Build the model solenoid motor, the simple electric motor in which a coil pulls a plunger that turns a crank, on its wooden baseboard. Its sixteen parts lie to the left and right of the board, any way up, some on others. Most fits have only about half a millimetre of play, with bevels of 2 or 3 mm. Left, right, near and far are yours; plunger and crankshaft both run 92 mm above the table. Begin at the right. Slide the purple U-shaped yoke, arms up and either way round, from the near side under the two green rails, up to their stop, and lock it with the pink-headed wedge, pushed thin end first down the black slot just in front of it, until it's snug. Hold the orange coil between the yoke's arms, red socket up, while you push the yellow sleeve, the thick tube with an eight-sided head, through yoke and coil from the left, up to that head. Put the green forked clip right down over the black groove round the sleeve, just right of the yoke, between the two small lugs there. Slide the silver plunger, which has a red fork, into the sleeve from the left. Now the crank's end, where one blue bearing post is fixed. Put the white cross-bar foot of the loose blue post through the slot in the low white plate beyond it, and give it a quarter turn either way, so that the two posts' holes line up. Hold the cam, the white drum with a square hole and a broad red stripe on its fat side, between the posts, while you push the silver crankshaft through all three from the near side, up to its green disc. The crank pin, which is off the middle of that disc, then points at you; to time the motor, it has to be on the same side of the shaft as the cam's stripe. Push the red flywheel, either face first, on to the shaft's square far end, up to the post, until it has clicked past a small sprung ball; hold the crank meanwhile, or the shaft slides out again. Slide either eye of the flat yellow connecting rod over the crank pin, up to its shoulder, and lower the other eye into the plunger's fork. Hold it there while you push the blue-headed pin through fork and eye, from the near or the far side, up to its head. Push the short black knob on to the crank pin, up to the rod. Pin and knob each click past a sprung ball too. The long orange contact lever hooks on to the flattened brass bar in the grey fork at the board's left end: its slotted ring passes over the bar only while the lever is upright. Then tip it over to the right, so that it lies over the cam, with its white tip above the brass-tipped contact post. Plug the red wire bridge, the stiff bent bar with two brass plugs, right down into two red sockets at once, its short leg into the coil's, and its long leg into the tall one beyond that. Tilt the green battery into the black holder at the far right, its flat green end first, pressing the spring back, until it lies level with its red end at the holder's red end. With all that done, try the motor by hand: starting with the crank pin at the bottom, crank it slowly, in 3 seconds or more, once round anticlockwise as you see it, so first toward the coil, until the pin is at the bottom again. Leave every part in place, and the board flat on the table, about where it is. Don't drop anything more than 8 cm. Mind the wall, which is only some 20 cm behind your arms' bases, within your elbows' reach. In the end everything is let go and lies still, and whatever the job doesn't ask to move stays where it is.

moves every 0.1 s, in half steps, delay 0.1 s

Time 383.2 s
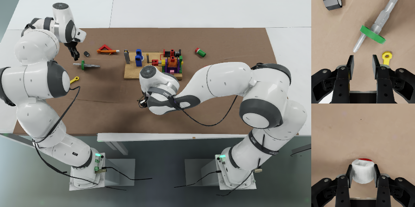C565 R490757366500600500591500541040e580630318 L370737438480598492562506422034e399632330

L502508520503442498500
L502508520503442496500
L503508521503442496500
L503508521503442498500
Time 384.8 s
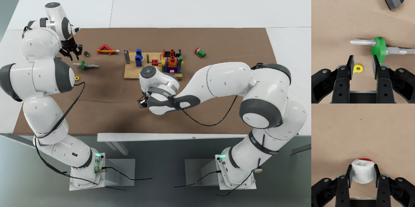C565 R490757366500600500591500541040e580630318 L369741438493599487597510524034e401635336

L498512522505440497500
L498514522507442496500
L497514523507442496500
L495514524508442498500
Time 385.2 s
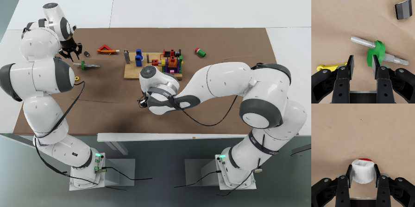C565 R490757366500600500591500541040e580630318 L370741438497599487588509547034e401635336

L494516522508442498500
L496516521508442498500
L497518520508442498500
L498518517508440498500
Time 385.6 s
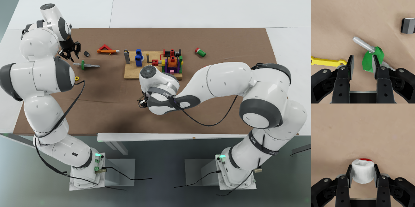C565 R490757366500600500591500541040e580630318 L369742439500599490569507572034e400635337

L500518516508440498500
L502518515508442498500
L502516515508442498500
L502516515508442498500
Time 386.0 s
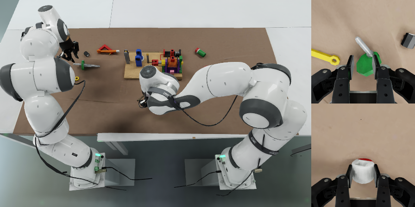C565 R490757366500600500591500541040e580630318 L368743439502600492545506589034e401635337

L502514515508442498500
L501514513511442499500
L501514513511440499500
L502520512510446497500
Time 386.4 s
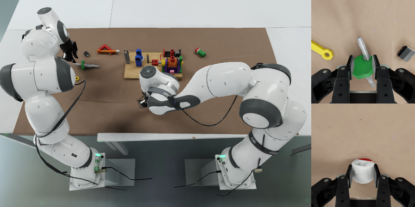C565 R490757366500600500591500541040e580630318 L368745440503600496519504598034e401635336

L506522510507454496500
L505522509507464496500
L503522510505476497500
L502522512505484497500
